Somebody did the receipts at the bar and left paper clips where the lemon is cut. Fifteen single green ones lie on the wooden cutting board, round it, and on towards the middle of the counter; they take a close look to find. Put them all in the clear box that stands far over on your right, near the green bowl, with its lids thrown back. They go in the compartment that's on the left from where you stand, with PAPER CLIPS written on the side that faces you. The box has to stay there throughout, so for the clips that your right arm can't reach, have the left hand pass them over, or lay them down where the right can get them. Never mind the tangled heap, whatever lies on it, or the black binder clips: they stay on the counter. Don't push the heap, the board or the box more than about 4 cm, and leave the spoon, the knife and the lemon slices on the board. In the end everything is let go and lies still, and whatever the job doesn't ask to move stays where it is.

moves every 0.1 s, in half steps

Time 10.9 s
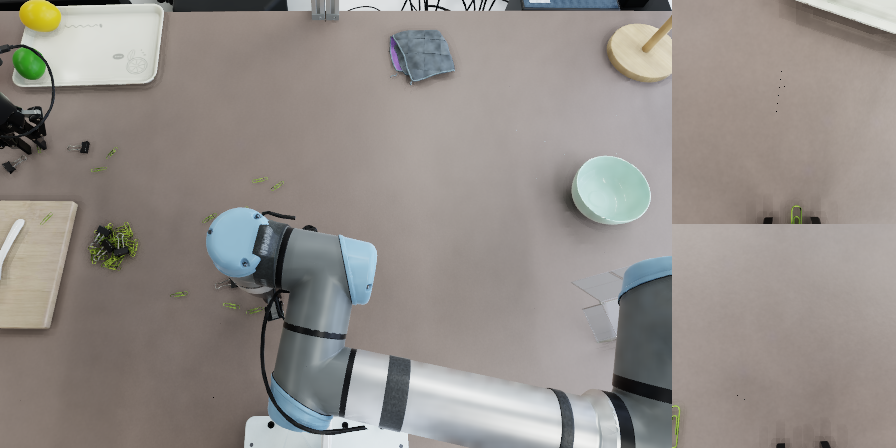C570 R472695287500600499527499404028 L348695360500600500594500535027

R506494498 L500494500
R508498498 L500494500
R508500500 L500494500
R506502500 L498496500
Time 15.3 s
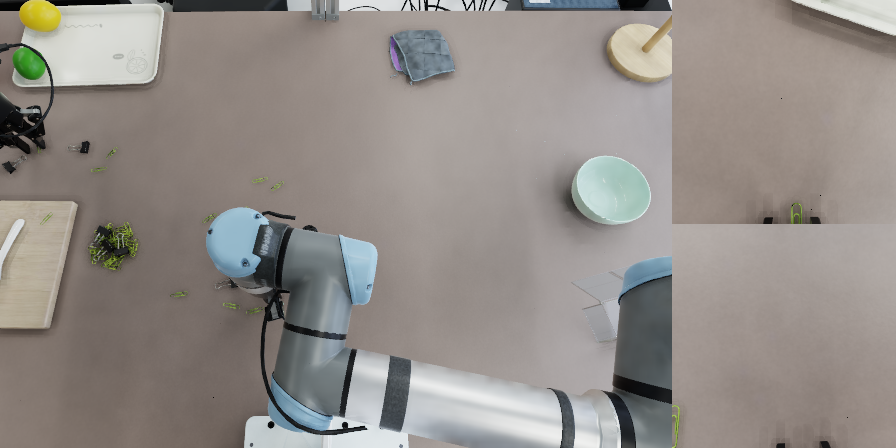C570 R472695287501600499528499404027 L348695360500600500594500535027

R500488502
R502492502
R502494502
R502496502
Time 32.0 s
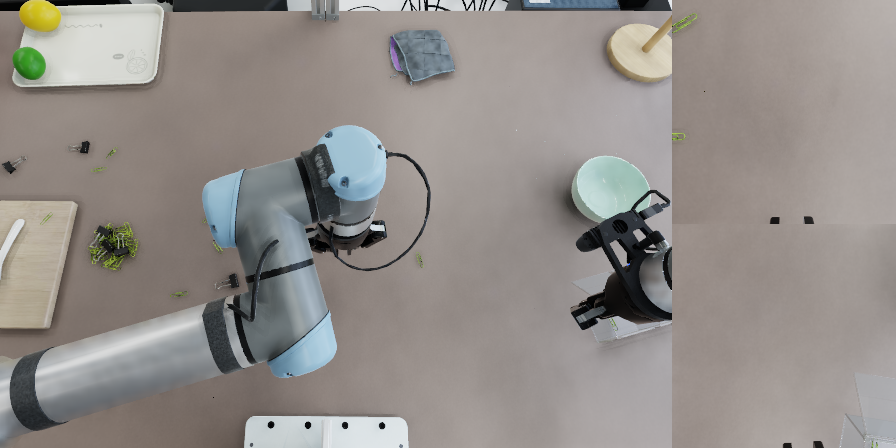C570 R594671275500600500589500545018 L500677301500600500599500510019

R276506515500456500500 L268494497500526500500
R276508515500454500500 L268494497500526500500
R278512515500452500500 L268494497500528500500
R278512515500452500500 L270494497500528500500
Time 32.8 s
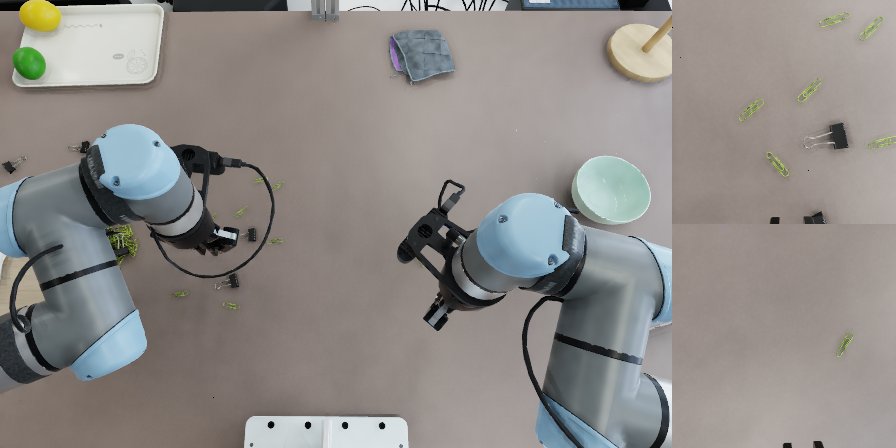C570 R541673280500600500565500576018 L444677301500600500599500487019

R276510515500446500500 L272496497500530500500
R276510515500446500500 L272494497500530500500
R276510515500446500500 L272494497500530500500
R277510517500448500500 L272494497500530500500
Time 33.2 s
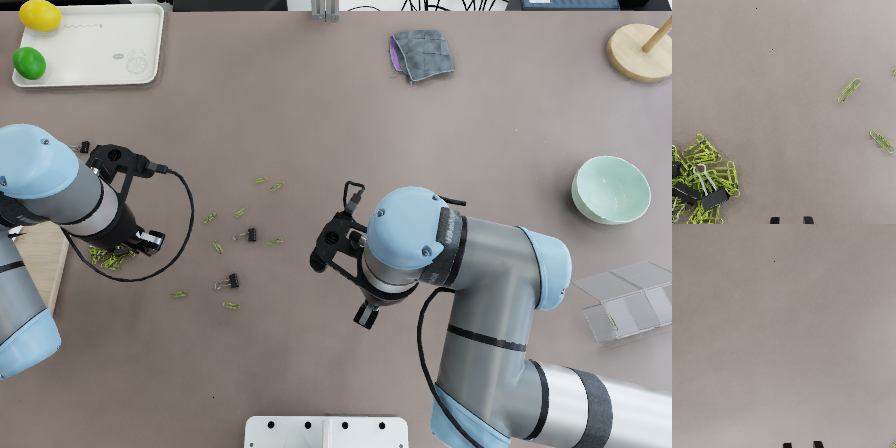C570 R514675282500600500546500589018 L416677301500600500597500475019

R279510517500448500500 L272496497500530498500
R279512517500448500500 L270496497500530498500
R278512515500450500500 L270496497500528498500
R276510515500450500500 L270496497500528500500
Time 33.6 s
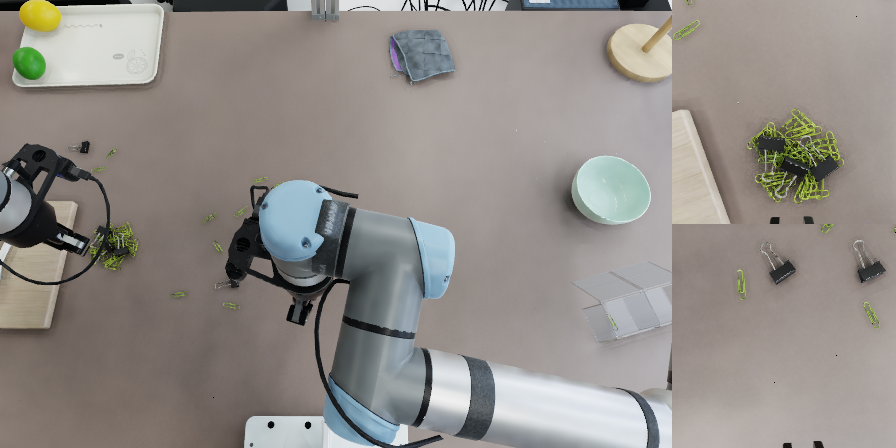C570 R487676284500600500526500597018 L389676301500600500593499463019

R276510515500452500500 L268498497500526500500
R276510515500454500500 L270498497500526500500
R280514515500456500500 L272504497500524500500
R284518515500458500500 L276508497500524500500
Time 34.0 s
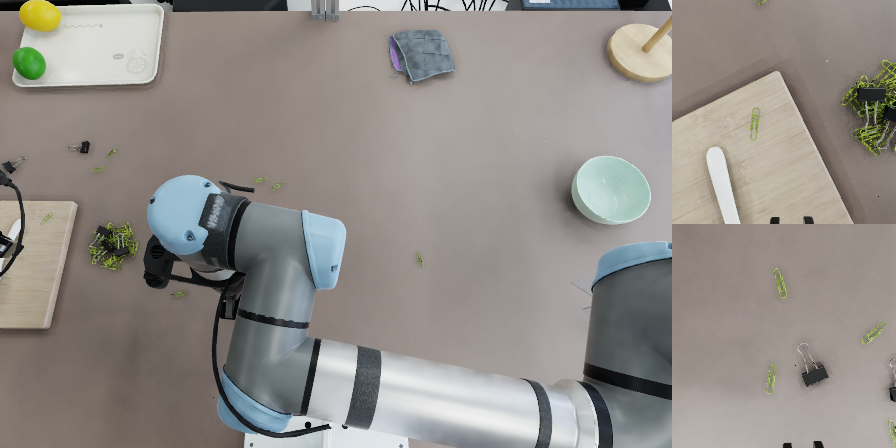C570 R461678286500600500507500600018 L361676301500600500588500453019

R310528514500462500500 L300518496500522500500
R336536511500464500500 L324528495500520500500
R382538507500468500500 L370534495500518500500
R420540505500470500500 L410538498500516500500
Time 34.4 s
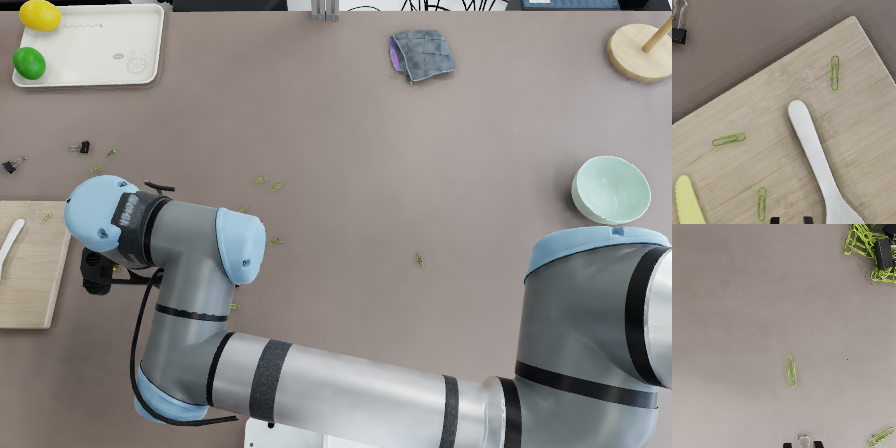C570 R441682288500600500492500600018 L340679301500600500584500446019

R454530502500478500500 L446530498500512500500
R474520501500484500500 L472520499500508500500
R486510501500492500500 L486512499
R492504498 L494506500
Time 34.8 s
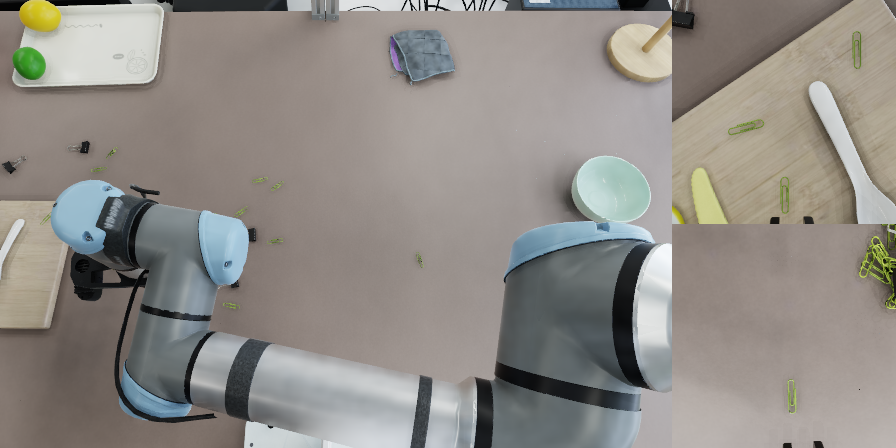C570 R436685288500600500485500599018 L335682301500600500582500443019

R496502498
hold
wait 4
R490512496 L502512504
R480526495 L502524508
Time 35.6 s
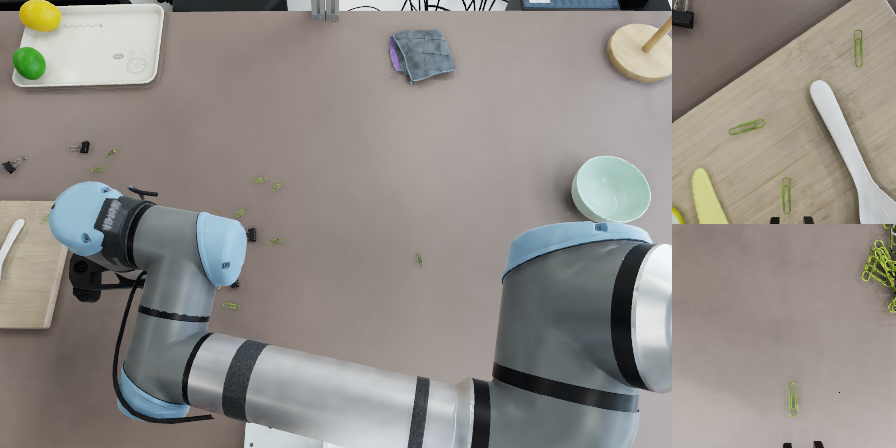C570 R436686288500600500484500599018 L334682301500600500582500442019

R470540491 L502536510
R464550489 L502546512
R470550489 L502544510
R478544491 L500540508
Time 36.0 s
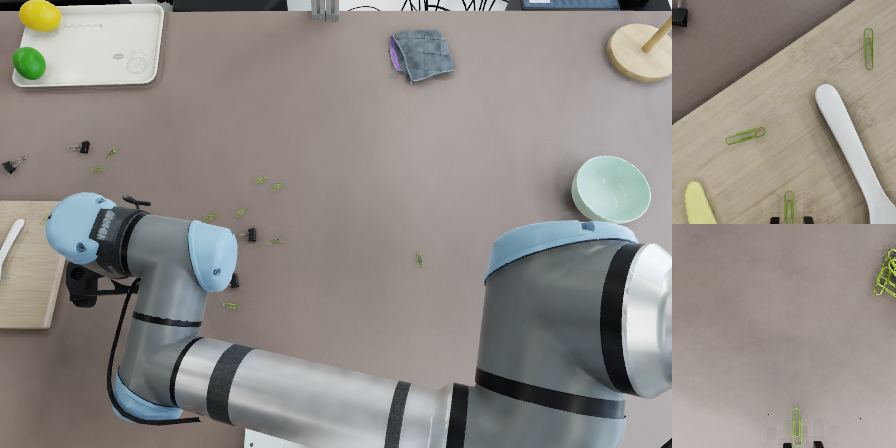C570 R432691286500600500484500599018 L335687302500600500582500442019

R486534495 L500530506
R494526496 L500524502
R496516498 L500516500
R498512500 L500510500
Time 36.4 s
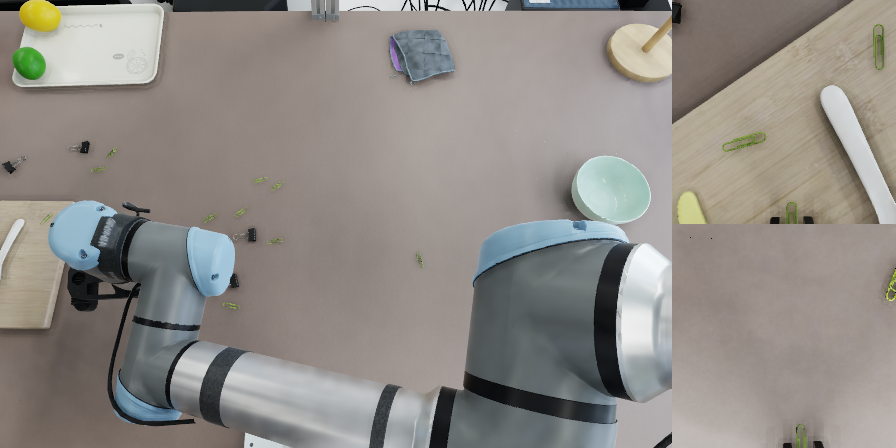C570 R431694286500600500484500599018 L335690303500600500582500442019

R500506500 L500506500
L500504500
hold
hold
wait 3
